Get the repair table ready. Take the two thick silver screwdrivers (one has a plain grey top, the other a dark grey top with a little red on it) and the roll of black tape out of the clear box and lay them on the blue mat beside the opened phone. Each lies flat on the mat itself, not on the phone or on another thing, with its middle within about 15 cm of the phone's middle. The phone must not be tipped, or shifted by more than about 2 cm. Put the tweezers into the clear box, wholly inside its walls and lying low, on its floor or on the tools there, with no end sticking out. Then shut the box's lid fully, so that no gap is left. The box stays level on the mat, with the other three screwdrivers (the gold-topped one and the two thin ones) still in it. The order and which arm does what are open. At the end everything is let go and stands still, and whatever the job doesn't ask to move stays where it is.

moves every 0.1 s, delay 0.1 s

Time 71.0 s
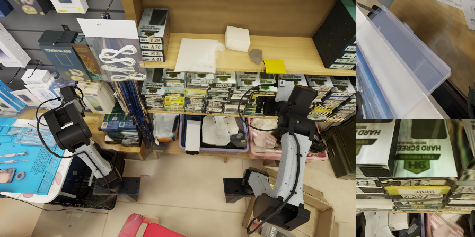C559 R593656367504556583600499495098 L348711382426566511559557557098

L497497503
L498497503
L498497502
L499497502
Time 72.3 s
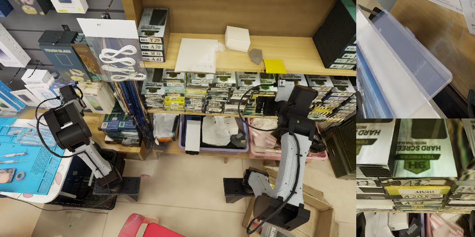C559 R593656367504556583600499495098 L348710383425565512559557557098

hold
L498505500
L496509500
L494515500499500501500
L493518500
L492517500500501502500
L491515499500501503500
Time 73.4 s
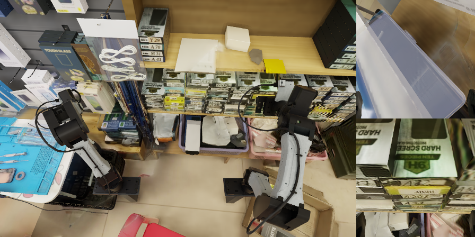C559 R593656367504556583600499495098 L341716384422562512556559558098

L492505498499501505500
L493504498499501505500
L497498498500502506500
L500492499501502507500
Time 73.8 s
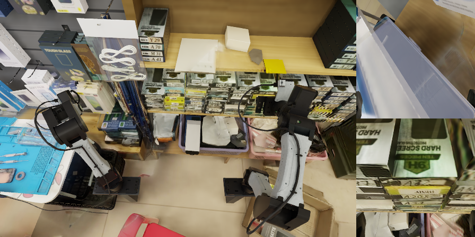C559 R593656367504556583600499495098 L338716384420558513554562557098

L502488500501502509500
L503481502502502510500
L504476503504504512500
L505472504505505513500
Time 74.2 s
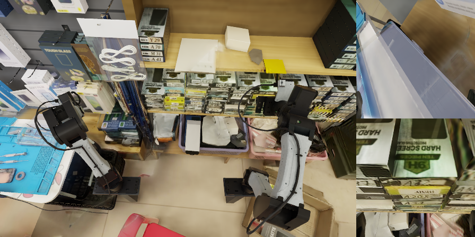C559 R593656367504556583600499495098 L338715384416553513550566556098

L506466506508507515500
L505461508509508517500
L505458508509507517500
L504457508508506516500
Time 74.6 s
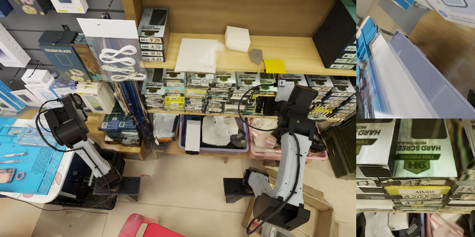C559 R593656367504556583600499495098 L339711384412543519546570555098

L504455505506504514500
L504454503505503513500
L505454498505500511500
L506456494504498510500
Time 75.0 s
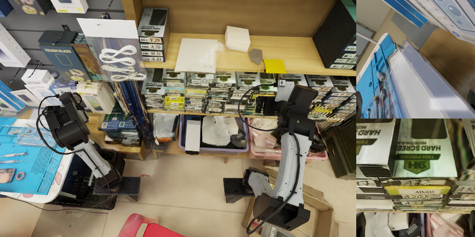C559 R593656367504556583600499495098 L338701385408531523539573556098

L507465490508496506495
L507472489511494503495
L508480486517492500490
L508485484521490498490
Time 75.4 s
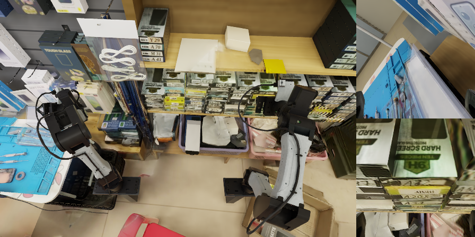C559 R593656367504556583600499495098 L338692383405524520531572562092

L509489482525490496490
L509491482526489495490
L509493481528489494490
L508495481528489494490
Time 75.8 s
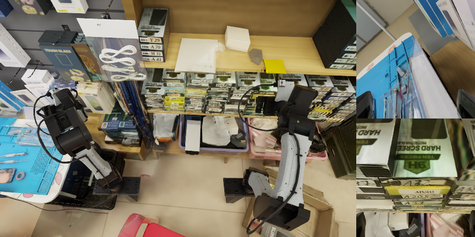C559 R593656367504556583600499495098 L339689379404523514525556579076

L508498480528489494490
L508499480528489494490
L507501479528490494490
L507501479528490494490
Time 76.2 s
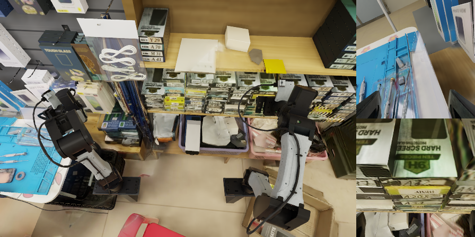C559 R593656367504556583600499495098 L340688374403524509517532593061

L506502477528489494490
L505503476528489494490
L505505474528490494490
L505507473528491494490
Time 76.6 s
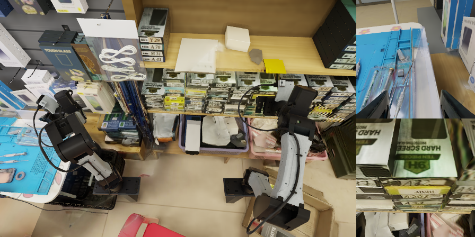C559 R593656367504556583600499495098 L340687369404527506508505600046

L505509473528492494490
L505510476528493494490
L505512479529494494491
L505512481529495494494
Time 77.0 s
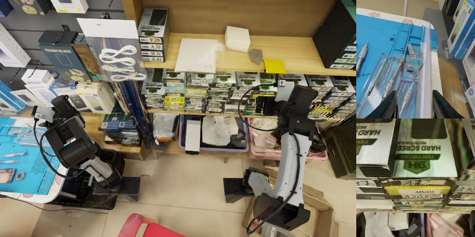C559 R593656367504556583600499495098 L340689360404529502496479598031

L506514482529495494500
L506514483529495494500
L506516484530495494500
L505517485530495495500
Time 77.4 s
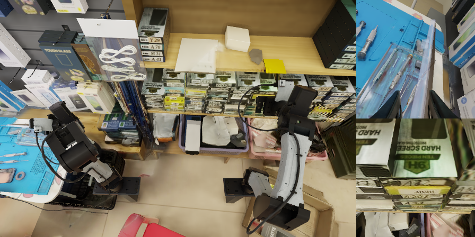C559 R593656367504556583600499495098 L340693353406533502486455588027

L505512491523497497500
L505510494521498498500
L505508496519498499500
L505510494518498498500
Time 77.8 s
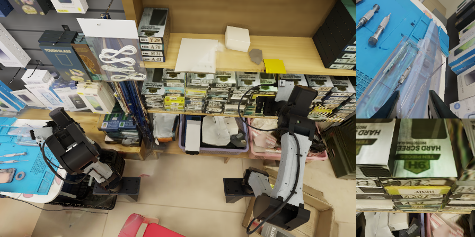C559 R593656367504556583600499495098 L341698349407536502479439576027

L505508495515499498500
L504507496513500499500
L504507497512500499500
L505508497511500499500
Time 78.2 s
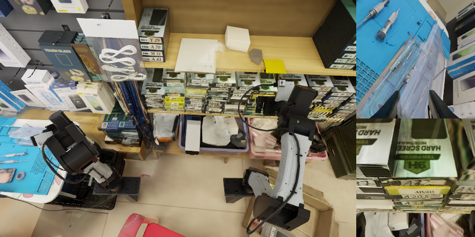C559 R593656367504556583600499495098 L341701347407536503475430567027

L505507498510501499500
L505508498508501499500
L504508498508501499500
L504507499506502499500
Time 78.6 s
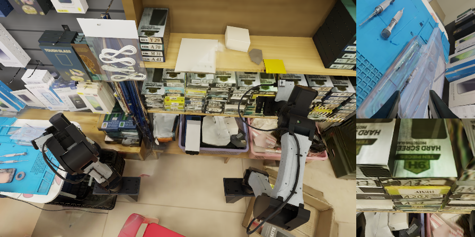C559 R593656367504556583600499495098 L341702346407536503473425561027

L504506500504502498500
L505506501502502498500
L505506501501503498500
L505506502501503498500
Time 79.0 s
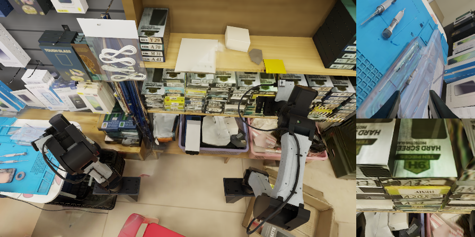C559 R593656367504556583600499495098 L341702345407535504473423558027

L505506502501503498500
L505506501501503498500
L505506501501503498500
L505506501501503498500
L505506501501503498500
L505506501501503498500
L505505501
L503501501
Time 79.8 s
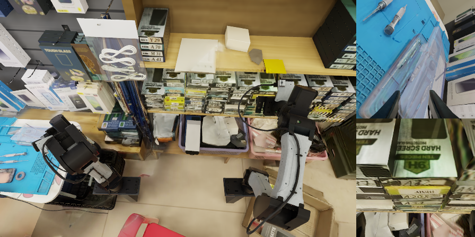C559 R593656367504556583600499495098 L341703345407537505473423558027

L501498501
L501497501
L501497500
L501497500
L501497500
L501497500
L501497500
L501498500
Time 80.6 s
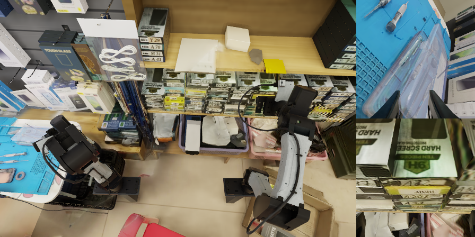C559 R593656367504556583600499495098 L342704345408538506473423558027

hold
hold
hold
L502499497
L505499494
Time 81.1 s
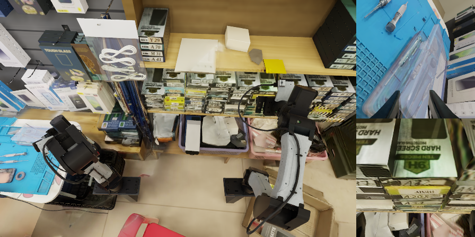C559 R593656367504556583600499495098 L342704345407537507473423558027

L507499491
L508499489500500499500
L509500488
L510501487
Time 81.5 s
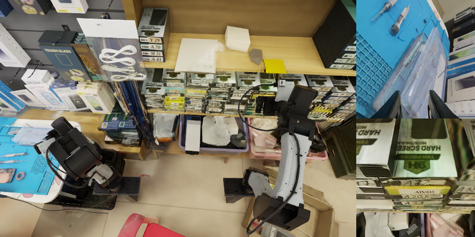C559 R593656367504556583600499495098 L344703343407537507474422557027

L510502488496500498506
L510502488494501497506
L511496488488503497512
L514492486483505497509
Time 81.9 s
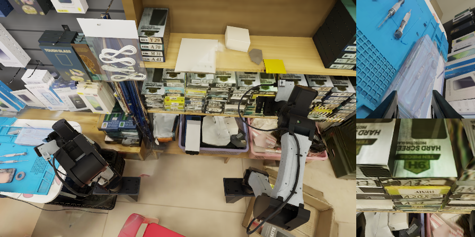C559 R593656367504556583600499495098 L347701339407536508474422557034

L518487484478507496517
L521487483473509495512
L521489483471509494516
L520490486471509494510
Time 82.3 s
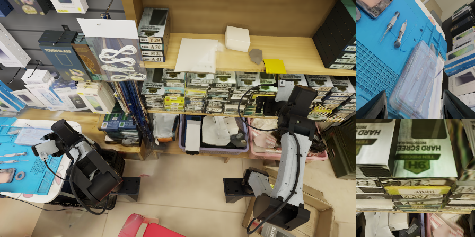C559 R593656367504556583600499495098 L352693335407536508479430568055

L516491489474508494511
L514492491477507495506
L510495492481505496505
L508497494485504496500
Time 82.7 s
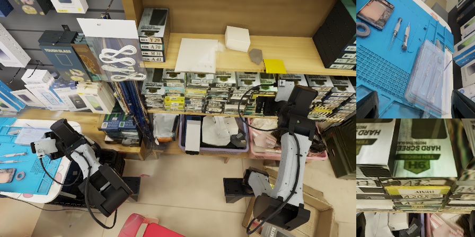C559 R593656367504556583600499495098 L357689331409540507482445582068

L504498497489502497500
L502497499493502498500
L500496500495501499500
L500495500496501500500
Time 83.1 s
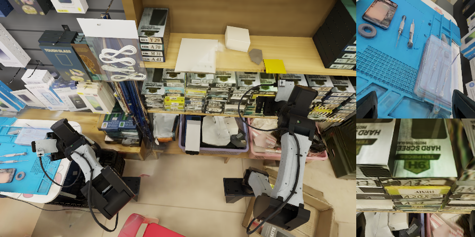C559 R593656367504556583600499495098 L359690330410543506483452586069

L499494501497501501500
L499493501
L499494501
L499494501
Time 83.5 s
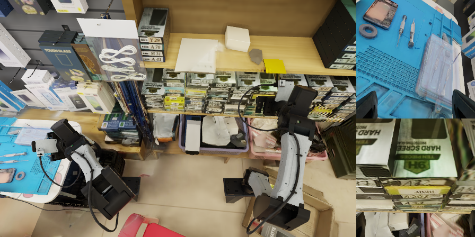C559 R593656367504556583600499495098 L359690330410543506483453587069

L499495501
L499495501
L499495501
L499495501
L499495501
L499495501
L499495501
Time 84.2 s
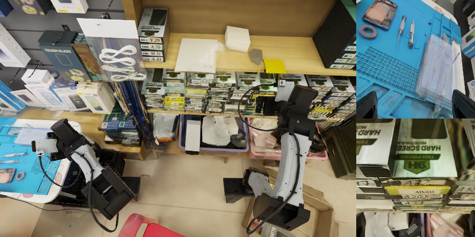C559 R593656367504556583600499495098 L359689330410543506484454587069

L499497501
hold
L499501499
L500501498
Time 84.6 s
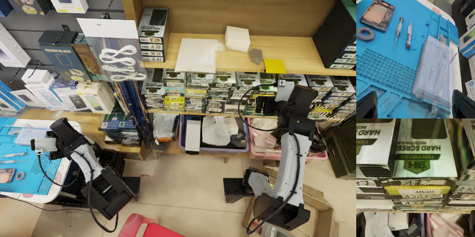C559 R593656367504556583600499495098 L359688330410543507485454588069

L500501498
hold
hold
hold
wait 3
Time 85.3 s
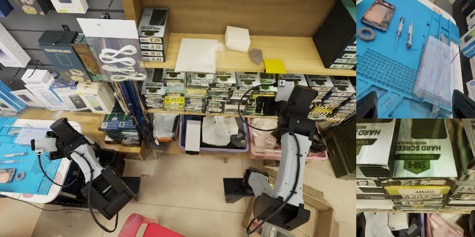C559 R593656367504556583600499495098 L359688330410543506484455588069

hold
hold
hold
hold
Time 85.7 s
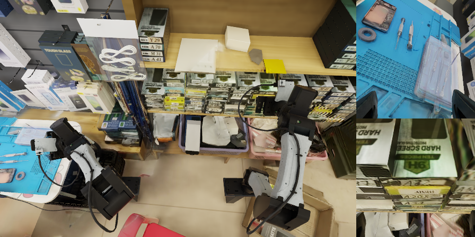C559 R593656367504556583600499495098 L359688330410543506484455588069

hold
hold
hold
hold
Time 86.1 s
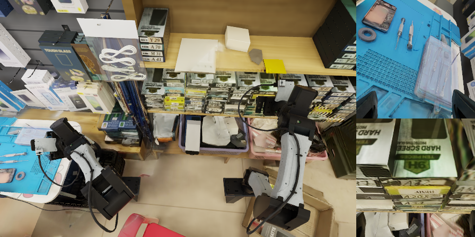C559 R593656367504556583600499495098 L359688330410543506484455588069

done
